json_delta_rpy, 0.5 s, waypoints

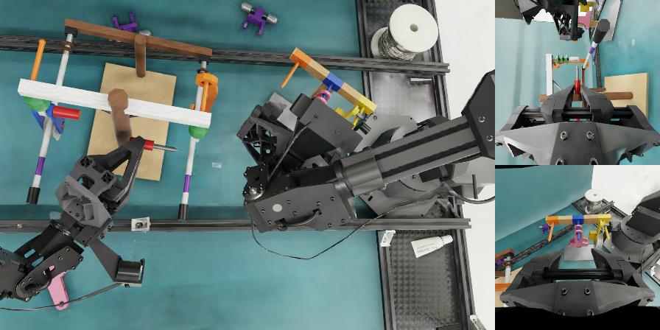R 34 -235 146, 70 -46 -54, -56 -83 -2, 67. L -21 12 171, 78 -62 -9, -10 2 -99, 12. Camera -171 -3 758, 22 -22 -95, -3 -97 22

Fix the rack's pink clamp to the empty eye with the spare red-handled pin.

{"right": {"position": {"x": 0.6, "y": -3.7, "z": -2.5}, "rotation": {"roll": -1.6, "pitch": -0.4, "yaw": 0.1}, "grip": 0.85}, "left": {"position": {"x": 0.0, "y": -0.1, "z": 0.1}, "rotation": {"roll": 0.0, "pitch": -0.1, "yaw": -0.1}, "grip": 0.00}}
